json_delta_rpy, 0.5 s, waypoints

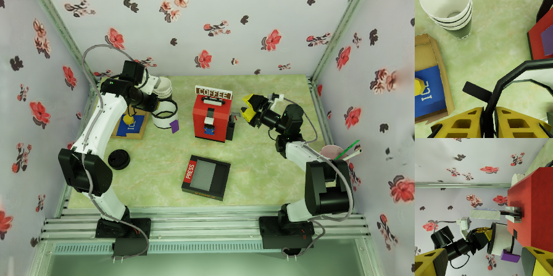R 387 -152 265, 61 80 1, 2 0 -100, 60. L 411 190 239, 44 -21 -87, -35 -93 5, 10. Camera -158 -15 985, 49 0 -87, -1 -100 -1

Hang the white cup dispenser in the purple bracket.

{"right": {"position": {"x": -0.7, "y": 0.0, "z": 0.3}, "rotation": {"roll": 0.0, "pitch": -0.5, "yaw": 0.0}, "grip": 0.65}, "left": {"position": {"x": 54.9, "y": -10.6, "z": 20.0}, "rotation": {"roll": 0.8, "pitch": -9.5, "yaw": 26.9}, "grip": 0.00}}
